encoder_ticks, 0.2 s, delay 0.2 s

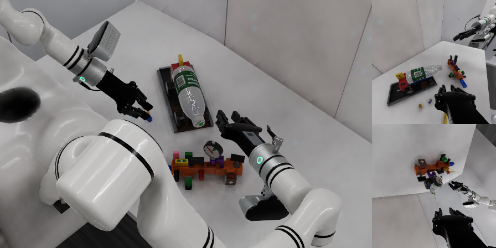R joints 13 102 -89 -64 -67 -71 285, 383 -89 210, 37 90 -22, -81 43 39, 33. L joints -23 -67 151 101 103 7 -158, 331 122 109, 41 -61 -68, -83 -56 0, 18. Camera -194 -531 1012, 47 46 -75, 70 -71 0
2194,3212,1034,1317,1284,1239,5295,33,1784,1282,3771,3194,3223,2127,247,18

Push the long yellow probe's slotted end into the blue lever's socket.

2152,3190,999,1124,1140,1328,5157,32,1977,1232,3504,3039,2766,2435,927,19
